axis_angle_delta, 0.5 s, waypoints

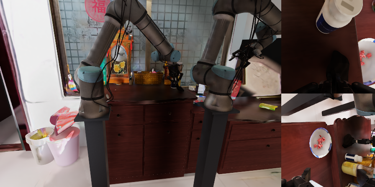R 322 -667 324, 15 73 -67, 15 65 74, 88. L 362 -239 167, -5 -29 -96, -15 -95 29, 9. Camera -715 199 445, 95 -13 -30, -13 -99 1

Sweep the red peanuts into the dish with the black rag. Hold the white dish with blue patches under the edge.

left position: 0.0 0.0 -2.7; gripper: 0.4
